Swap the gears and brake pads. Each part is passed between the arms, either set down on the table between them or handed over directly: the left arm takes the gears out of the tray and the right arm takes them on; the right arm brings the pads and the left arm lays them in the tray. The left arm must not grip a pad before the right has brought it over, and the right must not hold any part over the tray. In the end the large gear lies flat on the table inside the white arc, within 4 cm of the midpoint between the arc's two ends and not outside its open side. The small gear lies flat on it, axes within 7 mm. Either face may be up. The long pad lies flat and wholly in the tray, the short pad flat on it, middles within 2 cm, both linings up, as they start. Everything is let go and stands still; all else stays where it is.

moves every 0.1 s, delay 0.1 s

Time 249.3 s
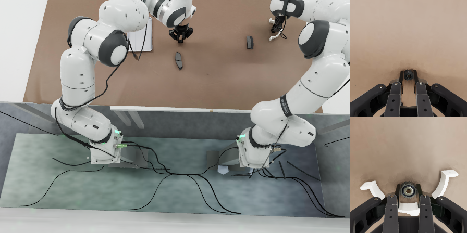C574 R647767461502600500524499597029e632651354 L508767439500600500599500517020e435655356

hold
R497500500
R495500499
R494499499
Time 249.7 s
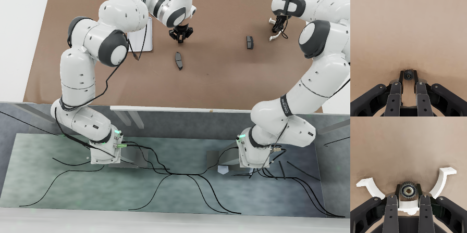C574 R648767462501600501523499597029e632651355 L508767439500600500599500517020e435655356

R496499498
R498499498
hold
hold
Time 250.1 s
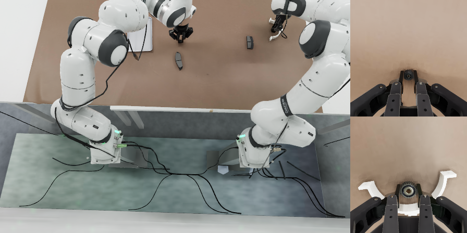C574 R647767462499600500523500597029e632651355 L508767439500600500599500517020e435655356

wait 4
R500500499 L500503500
R500501499 L500505500
L500505500
L500505500
R500501499500500499515 L500504500499500500515
R500501499500500499515 L500504501499500500515
R500501499500500499515 L500503501500500500515
